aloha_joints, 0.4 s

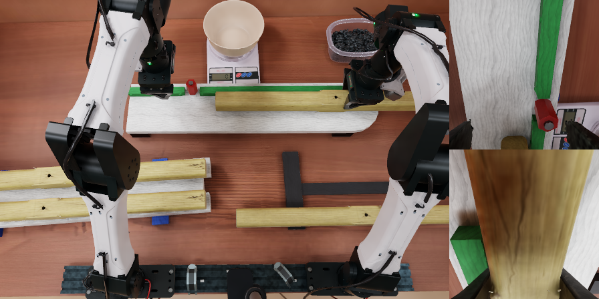R joints -7 129 113 -76 -10 83, 426 -279 91, -3 17 -98, -100 2 3, 43. L joints -11 132 135 -91 0 -100, 437 168 166, 3 0 -100, 100 -2 3, 67. Camera 62 22 783, 32 1 -95, -1 -100 -2
[-0.193, 2.301, 2.350, -1.590, 0.004, -1.739, 0.73, -0.117, 2.257, 1.964, -1.334, -0.173, 1.449, 0.47]

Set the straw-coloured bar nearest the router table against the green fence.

[-0.198, 2.315, 2.351, -1.590, 0.004, -1.740, 0.74, -0.117, 2.248, 1.931, -1.314, -0.182, 1.476, 0.28]
